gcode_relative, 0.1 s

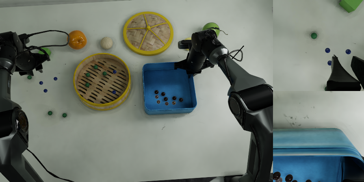R 423 -196 26, -8 0 -100, -2 -100 1, 3. L 447 387 96, 10 5 -99, 29 -96 -2, 27. Camera 56 34 855, 35 -1 -94, -7 -100 -1

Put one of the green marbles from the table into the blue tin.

T1 G91 G1 X0.0 Y0.0 Z0.0 A0.0 B0.0 C0.0 S0.0
T2 G91 G1 X2.2 Y10.4 Z-4.0 A0.3 B0.1 C0.4 S27.7
